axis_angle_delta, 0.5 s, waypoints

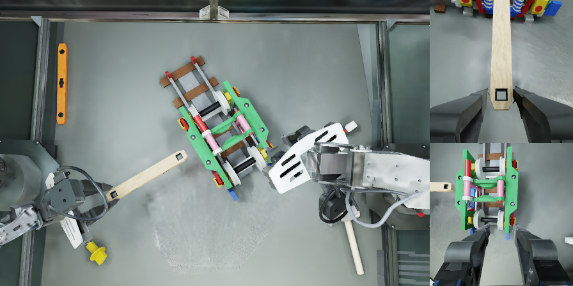R 72 -123 204, 21 30 -93, 55 -82 -14, 33. L -27 219 97, 28 -69 -67, -85 -50 16, 25. Camera -4 0 845, 13 -1 -99, 1 -100 1

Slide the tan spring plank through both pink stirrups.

right position: 0.0 0.0 0.0; rotation: 0.95 -0.05 0.32 0.1; gripper: 3.4
left position: -1.0 -1.3 -2.1; rotation: 0.71 -0.69 0.15 8.0; gripper: 0.0
